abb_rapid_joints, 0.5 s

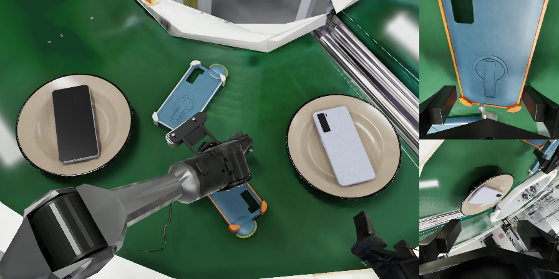R joints 6 31 -19 11 28 28, 205 -254 174, 81 18 -56, 19 82 53, 83. L joints -49 120 -83 24 53 -107, 337 29 28, 36 14 -92, -69 71 -16, 83. Camera 11 8 871, 41 3 -91, 14 -99 3
T_ROB_R: MoveAbsJ [5.9,31.1,-18.5,10.6,27.8,28.5], vmax, fine, tool0;
T_ROB_R: g_MoveTo 83.3;
T_ROB_L: MoveAbsJ [-49.0,120.4,-83.2,23.6,53.4,-107.4], vmax, fine, tool0;
T_ROB_L: g_MoveTo 82.8;

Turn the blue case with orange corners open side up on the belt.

T_ROB_L: MoveAbsJ [-48.7,126.8,-93.4,20.1,64.9,-101.5], vmax, fine, tool0;
T_ROB_L: g_MoveTo 83.8;
